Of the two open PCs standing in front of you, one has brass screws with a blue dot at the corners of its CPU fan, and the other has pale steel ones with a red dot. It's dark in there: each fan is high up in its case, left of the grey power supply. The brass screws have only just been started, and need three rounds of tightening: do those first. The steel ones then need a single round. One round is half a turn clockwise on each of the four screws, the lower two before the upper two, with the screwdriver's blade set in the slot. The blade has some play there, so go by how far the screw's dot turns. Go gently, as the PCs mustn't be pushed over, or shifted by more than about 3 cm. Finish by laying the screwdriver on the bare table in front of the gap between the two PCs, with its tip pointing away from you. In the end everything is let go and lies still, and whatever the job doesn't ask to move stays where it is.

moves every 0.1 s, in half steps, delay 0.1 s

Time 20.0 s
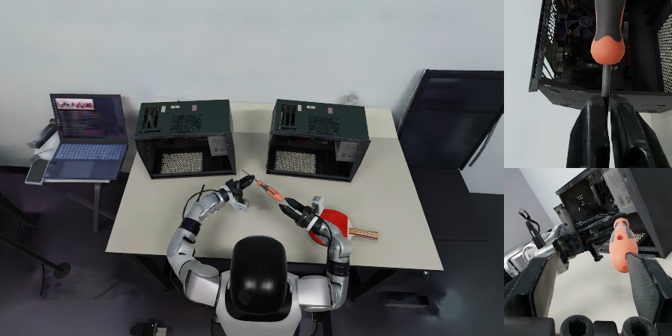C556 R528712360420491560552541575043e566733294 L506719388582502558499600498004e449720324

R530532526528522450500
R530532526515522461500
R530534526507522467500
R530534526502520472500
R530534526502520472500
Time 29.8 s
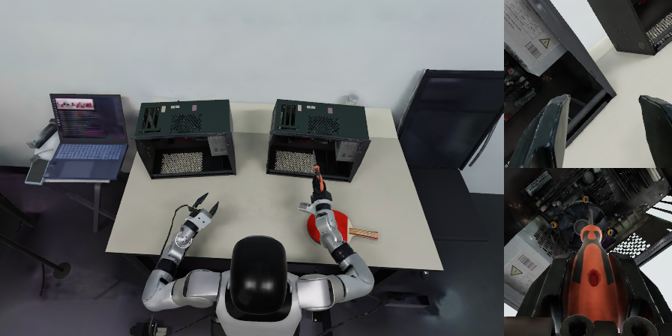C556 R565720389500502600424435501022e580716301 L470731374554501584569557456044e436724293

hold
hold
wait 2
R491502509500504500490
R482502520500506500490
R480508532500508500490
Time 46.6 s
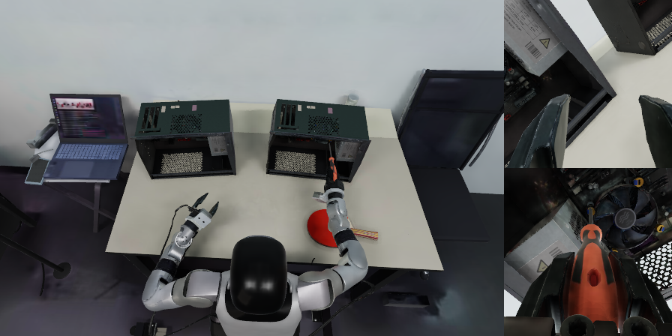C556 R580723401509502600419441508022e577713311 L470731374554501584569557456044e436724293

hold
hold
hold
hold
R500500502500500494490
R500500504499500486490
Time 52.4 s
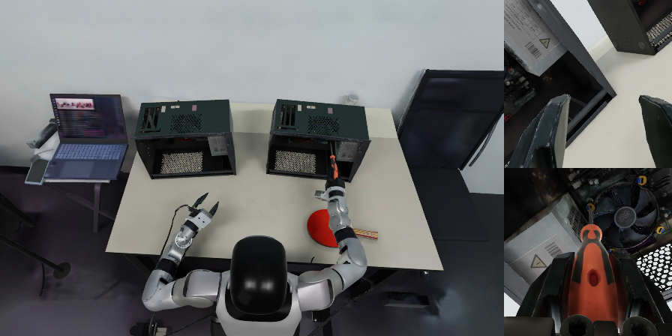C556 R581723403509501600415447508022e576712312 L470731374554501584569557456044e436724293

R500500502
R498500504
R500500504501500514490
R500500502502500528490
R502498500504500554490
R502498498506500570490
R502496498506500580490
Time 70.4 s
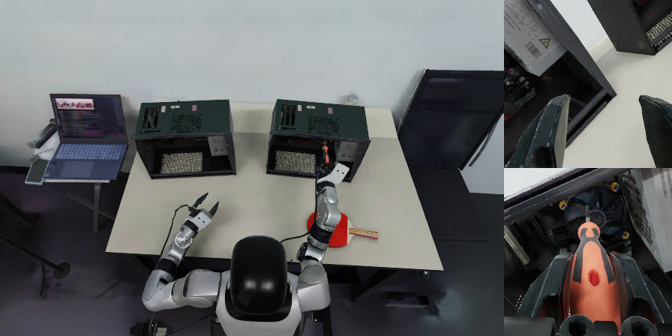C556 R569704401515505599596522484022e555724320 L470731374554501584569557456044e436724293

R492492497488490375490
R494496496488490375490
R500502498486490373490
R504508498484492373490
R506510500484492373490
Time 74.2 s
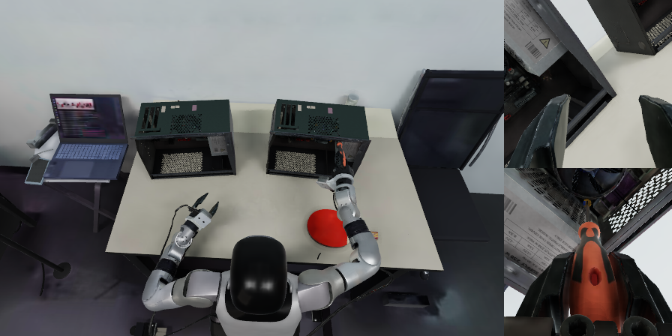C556 R581703402509502600433427507022e582700311 L470731374554501584569557456044e436724293

R506498496
R506496502
R508498503
R506498502
R504498500
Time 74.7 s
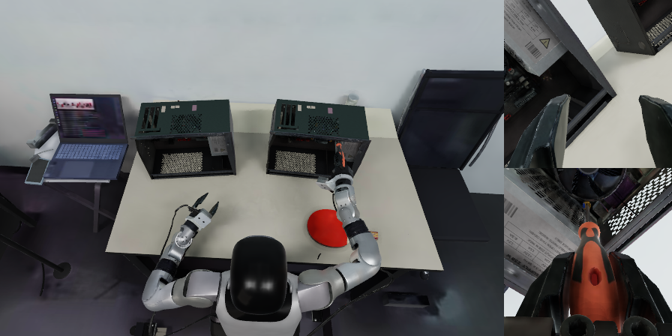C556 R582703402510502600433426508022e582700311 L470731374554501584569557456044e436724293

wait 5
R502498500
R502498502
hold
hold
hold
hold
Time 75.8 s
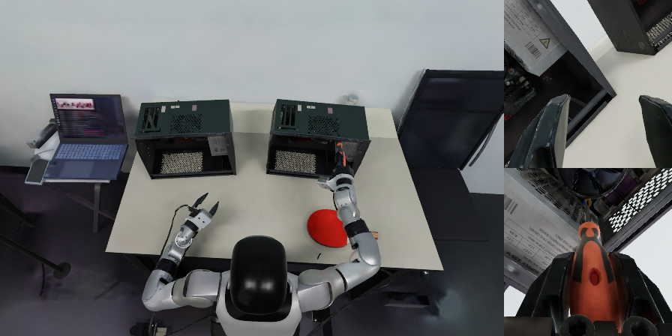C556 R582703402510502600433426508022e582700311 L470731374554501584569557456044e436724293

R498502504
R498500506
R500502504
hold
hold
hold
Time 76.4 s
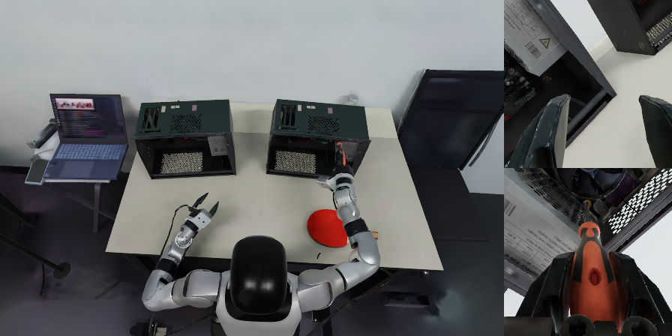C556 R582703403510502600433426508022e581700311 L470731374554501584569557456044e436724293

R500502502
R500502504
R500500504501500512490
R500500502502500524490
R502498500504500550490
R504500500507500566490
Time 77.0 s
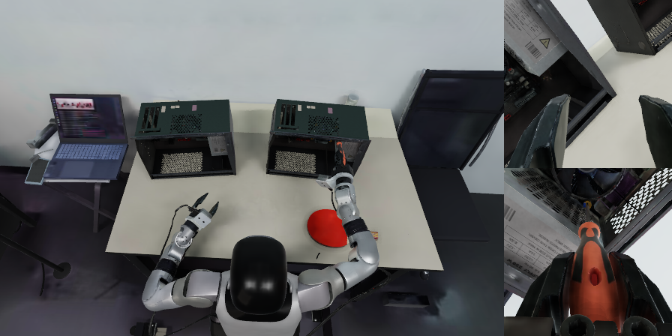C556 R582703403510502599443418507022e581702312 L470731374554501584569557456044e436724293

R504500500508500576490
R504500498508500578490
R504500498508500580490
R502500498508500580490
R502500500506500580490
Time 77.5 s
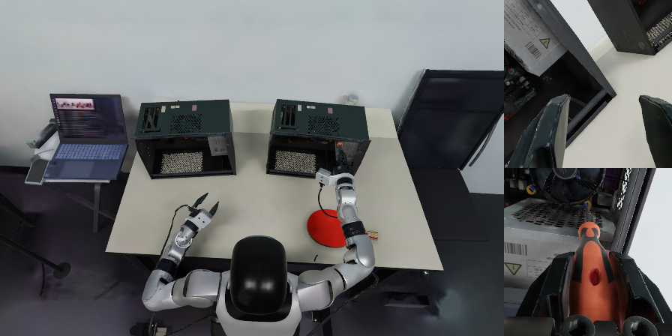C556 R582704403511501599497400502022e579706312 L470731374554501584569557456044e436724293

R502500498506498578490
R502500498508498578490
R502502498508498578490
R502502498508500578490
R502502498506500576490
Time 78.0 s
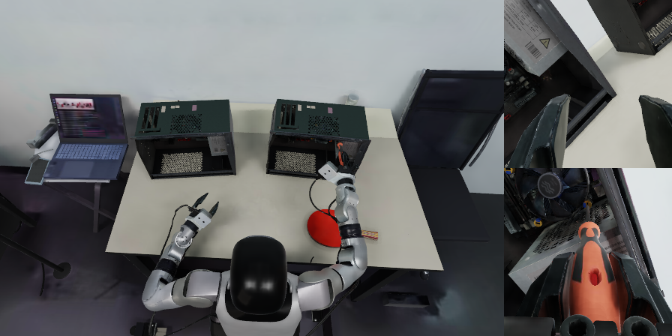C556 R582704403511502599553416496022e576712313 L470731374554501584569557456044e436724293

R502502498506500576490
R502502496506500576490
R500504496506500576490
R500504496508500576490
R498504498508500576490
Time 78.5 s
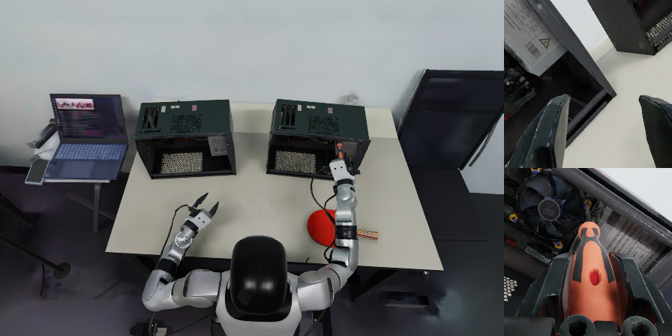C556 R582704403511503599591460491022e572716315 L470731374554501584569557456044e436724293

R498502498508500576490
R498502498506498574490
R496500498506498574490
R496500498506500574490
R494500498508500574490
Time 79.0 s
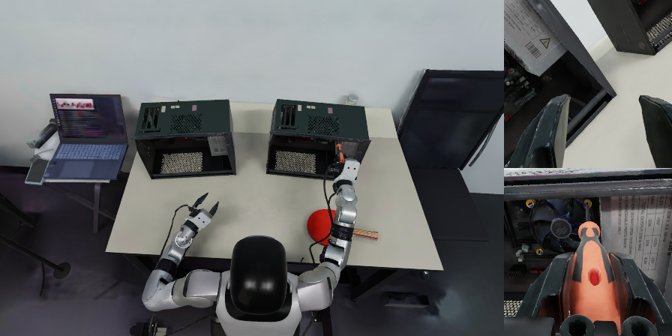C556 R581704403510503599598518489022e566720318 L470731374554501584569557456044e436724293

R494500498508500574490
R494500498508500574490
R494498498508500572490
R494498498508498572490
R494496498507498558490
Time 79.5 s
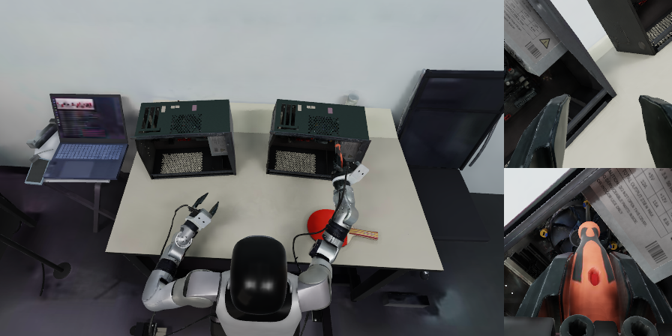C556 R581704403510503599571570491022e559721321 L470731374554501584569557456044e436724293

R494496498506498546490
R494494498502500522490
R496494498501500508490
R496494500
R494496500
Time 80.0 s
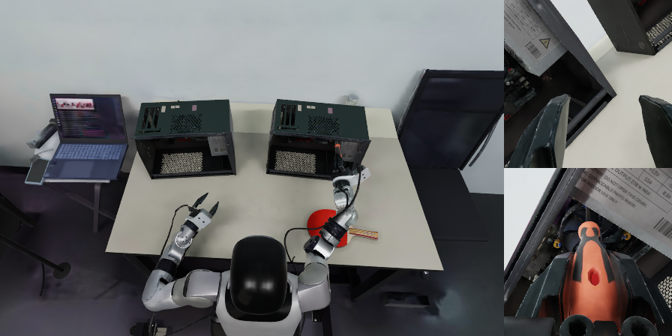C556 R581704403509503600554584492022e556721323 L470731374554501584569557456044e436724293

R494496500
R494496500
R496496500
R498496500
hold
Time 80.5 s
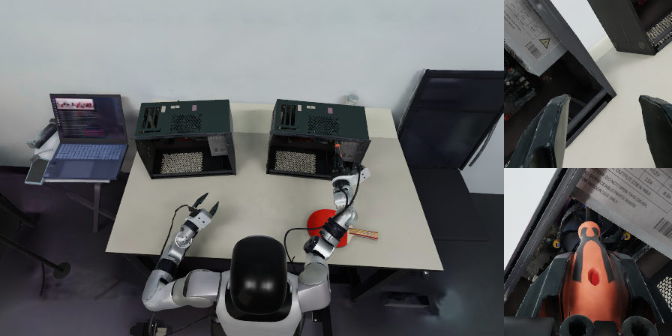C556 R581704403509504599555583492022e556721323 L470731374554501584569557456044e436724293

hold
hold
R499498492
R499498484
R495502482497498460490
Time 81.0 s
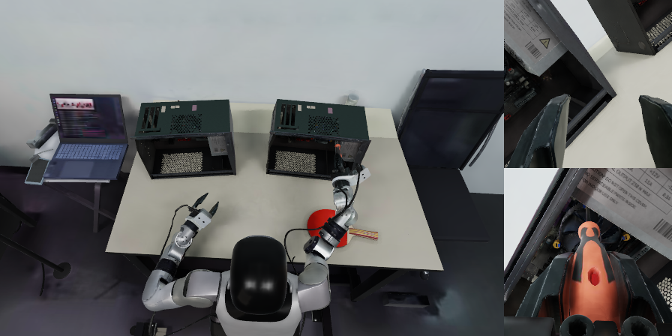C556 R581704402511504599555583490022e557722322 L470731374554501584569557456044e436724293

R485502489494496422490
R472502498489494391490
R466502501491494382490
R462510501490494374490
R460512501490494370490
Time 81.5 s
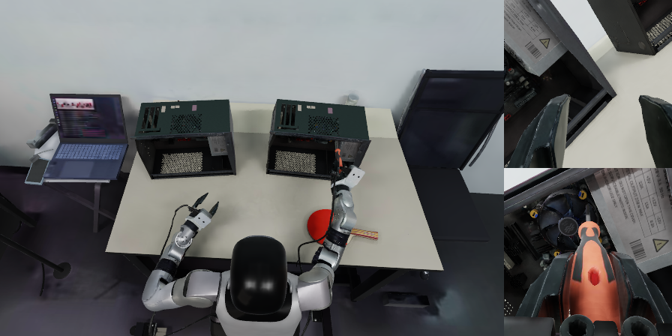C556 R579708400512504599597523487022e564724315 L470731374554501584569557456044e436724293

R456514504487494367490
R460516503487496365490
R460520503487498363490
R462522503489500360490
R464522505489502360490
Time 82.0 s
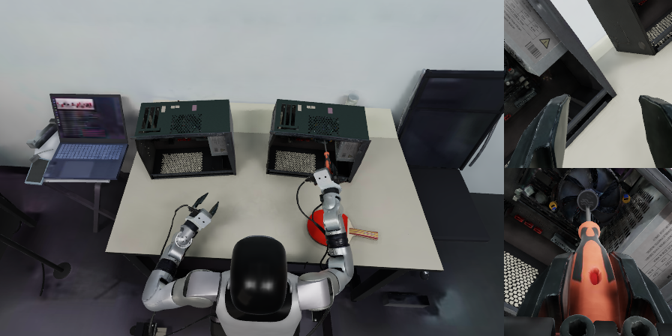C556 R570714400510504599568427496022e572720311 L470731374554501584569557456044e436724293

R468516507491502360490
R477512508493504364490
R483512507493504366490
R493510509492506370490
R499504510494508372490
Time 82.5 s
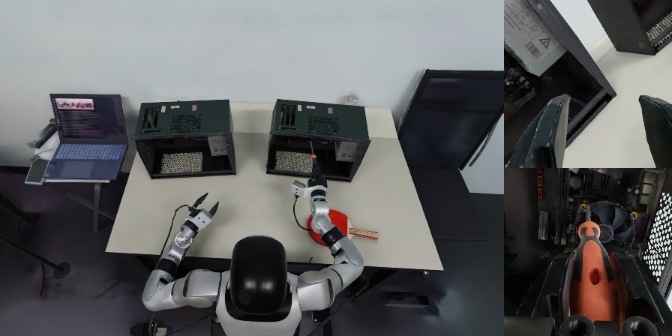C556 R561720401505504600472404506022e575713314 L470731374554501584569557456044e436724293

R507496511498508378490
R511490511499508384490
R519484513504508425490
R517480515507506465490
R519476513507508493490
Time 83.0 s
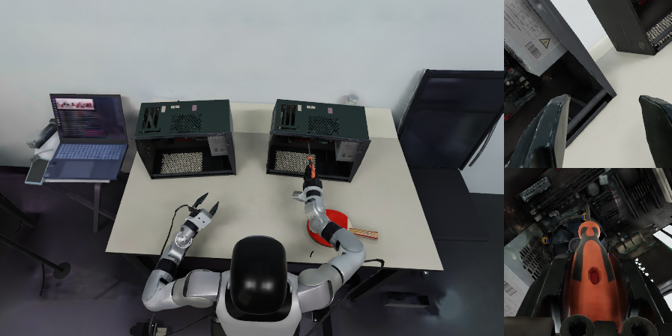C556 R560724402506506600417445508022e575707318 L470731374554501584569557456044e436724293

R515468511510506499490
R513466509510506501490
R515466509512506501490
R515466509512508501490
R515466509512508501490
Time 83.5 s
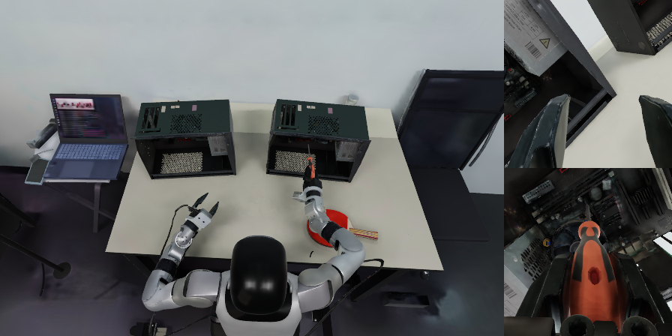C556 R560724403506506600416446508022e575707318 L470731374554501584569557456044e436724293

R513470507510506501490
R508480503506504502490
R504490502
R502494502
hold
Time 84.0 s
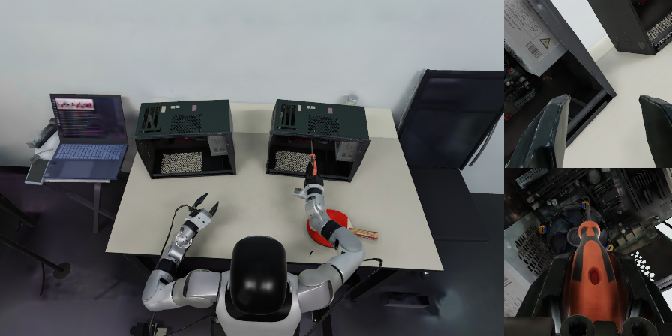C556 R562720404509502600417445508022e574707319 L470731374554501584569557456044e436724293

hold
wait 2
R500502502499500488490
R502502504498500476490
R500504502496498478490
R500508500495498488490
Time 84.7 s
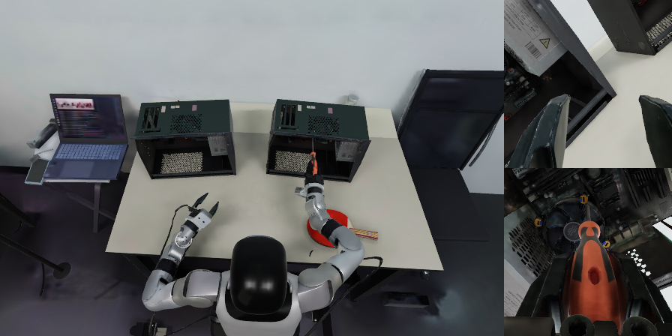C556 R562719404509501600412453508022e574706319 L470731374554501584569557456044e436724293

R504506498
R504504500
R504504500
R502504500
hold
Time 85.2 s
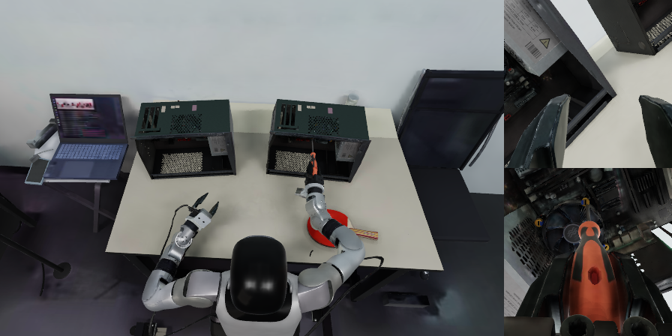C556 R562720404509502600412454509022e574706319 L470731374554501584569557456044e436724293

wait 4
R502500502
R504500504
R502500504
hold
hold
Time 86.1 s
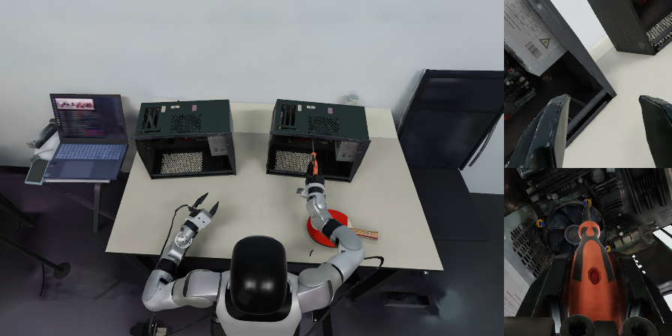C556 R563720405509502600411455509022e574706319 L470731374554501584569557456044e436724293

hold
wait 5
R502500502
hold
hold
hold
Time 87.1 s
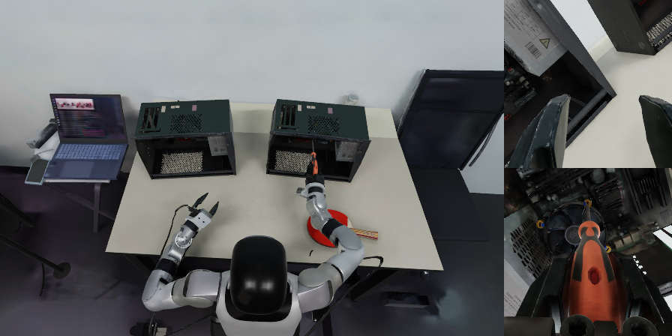C556 R563720405509502600411454509022e574706320 L470731374554501584569557456044e436724293

hold
hold
R500500504
R500500506
R500500504
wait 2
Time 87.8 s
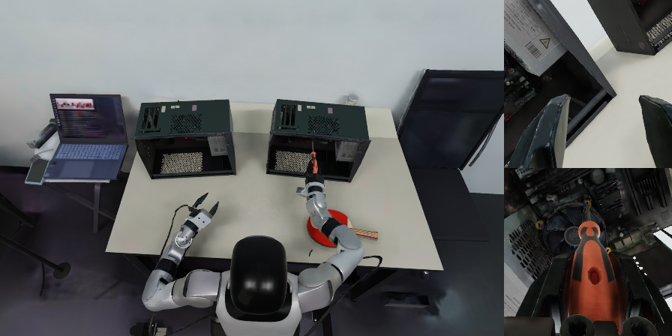C556 R563720405509502600411454509022e574706320 L470731374554501584569557456044e436724293

hold
R502500500501500514490
R502498500504500528490
R504498498506500552490
R508500497508502570490
R510498497507502582490
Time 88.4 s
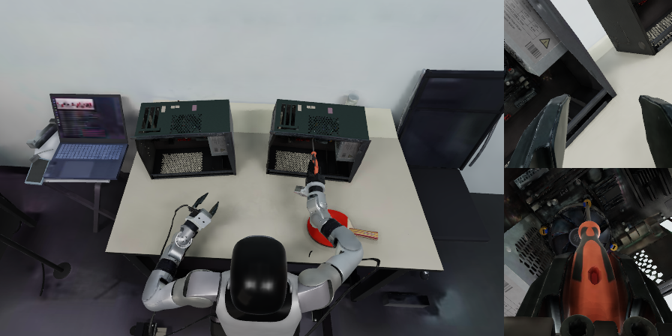C556 R563720406509501600426433507022e573708319 L470731374554501584569557456044e436724293

R510498499507502584490
R508500499507502584490
R508500497509502584490
R508500497509500584490
R508500497509500582490
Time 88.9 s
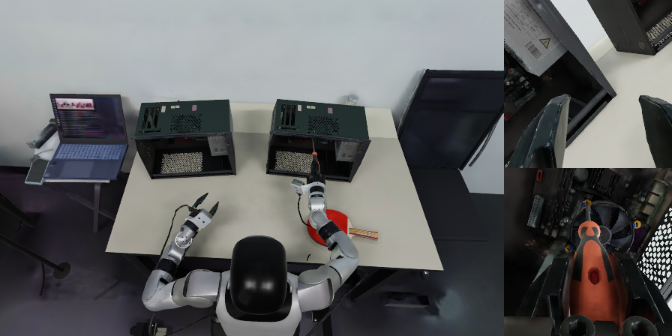C556 R563721406510501600481402503022e572714317 L470731374554501584569557456044e436724293

R506500498509500582490
R506500498507500582490
R506498498509500582490
R504500498509500582490
R506500498509502582490
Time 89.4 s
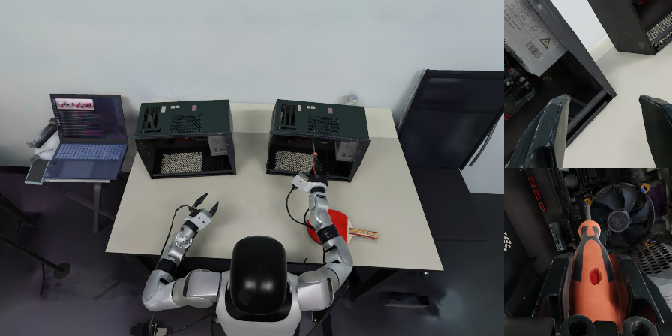C556 R564722406511503599542409498022e569720315 L470731374554501584569557456044e436724293

R506500498509500582490
R504500498509500582490
R502498498511500581490
R502496498511500581490
R500494498513500581490
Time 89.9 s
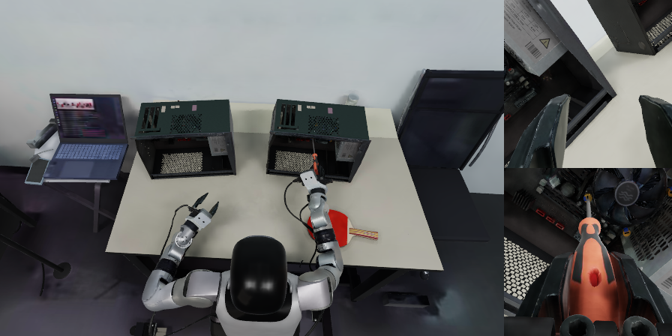C556 R563723406511505599587452493022e563725315 L470731374554501584569557456044e436724293

R500492498512500579490
R502492496512500579490
R502492496512500579490
R502490496512502579490
R502490496512502579490
